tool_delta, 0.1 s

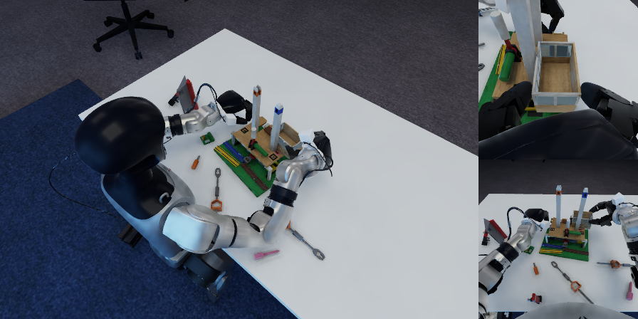R 166 665 539, -51 51 70, 79 -5 62, 53, tips -15 51 131, -17 114 128, -49 43 59. L 22 733 695, 48 87 6, 78 -46 42, 0, tips 4 79 122, 5 85 127, 46 40 57. Camera 794, 0 81 58, 100 0 0

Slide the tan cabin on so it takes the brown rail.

R500500500500500500456i500500500 L496506496497499502500t500500500
